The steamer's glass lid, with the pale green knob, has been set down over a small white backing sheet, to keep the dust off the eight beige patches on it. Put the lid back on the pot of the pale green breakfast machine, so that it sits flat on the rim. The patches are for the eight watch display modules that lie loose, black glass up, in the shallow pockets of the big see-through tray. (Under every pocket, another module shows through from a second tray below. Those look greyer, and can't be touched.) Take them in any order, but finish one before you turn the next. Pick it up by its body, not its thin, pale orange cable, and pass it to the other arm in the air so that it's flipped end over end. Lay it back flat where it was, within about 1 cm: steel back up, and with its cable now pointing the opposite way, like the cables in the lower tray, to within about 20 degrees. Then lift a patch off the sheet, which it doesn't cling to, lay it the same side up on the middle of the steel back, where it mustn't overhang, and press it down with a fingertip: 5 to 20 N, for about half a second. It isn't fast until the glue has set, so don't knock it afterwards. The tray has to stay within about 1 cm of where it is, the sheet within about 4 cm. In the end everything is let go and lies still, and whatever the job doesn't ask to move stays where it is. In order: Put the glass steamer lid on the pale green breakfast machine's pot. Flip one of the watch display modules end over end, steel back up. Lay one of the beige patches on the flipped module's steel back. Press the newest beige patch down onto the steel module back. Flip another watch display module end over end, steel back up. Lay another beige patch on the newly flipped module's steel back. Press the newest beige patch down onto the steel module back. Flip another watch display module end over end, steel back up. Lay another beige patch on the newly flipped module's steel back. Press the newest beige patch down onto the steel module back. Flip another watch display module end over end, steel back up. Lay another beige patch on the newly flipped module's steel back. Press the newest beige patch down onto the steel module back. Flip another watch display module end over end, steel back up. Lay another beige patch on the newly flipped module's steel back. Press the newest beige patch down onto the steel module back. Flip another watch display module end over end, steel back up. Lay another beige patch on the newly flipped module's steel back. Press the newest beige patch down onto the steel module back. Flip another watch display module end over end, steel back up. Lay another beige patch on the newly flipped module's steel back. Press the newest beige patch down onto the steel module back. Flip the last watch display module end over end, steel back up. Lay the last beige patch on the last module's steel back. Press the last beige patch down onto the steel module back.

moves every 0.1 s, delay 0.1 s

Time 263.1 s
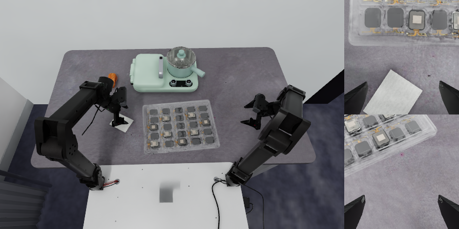C562 R586702359443579522537500593087 L446705359541591505513500401086

hold
hold
hold
hold
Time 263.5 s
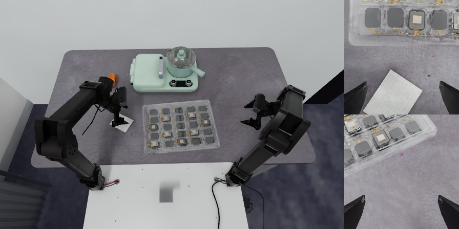C562 R586702359443579522537500593087 L446705359541591505513500401086

hold
hold
hold
hold
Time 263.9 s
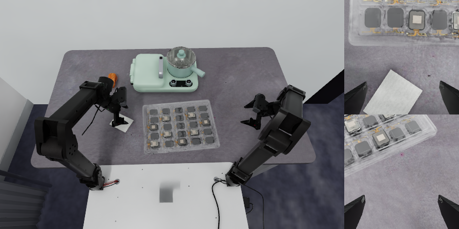C562 R586702359443579522537500593087 L446705359541591505513500401086

hold
hold
hold
hold
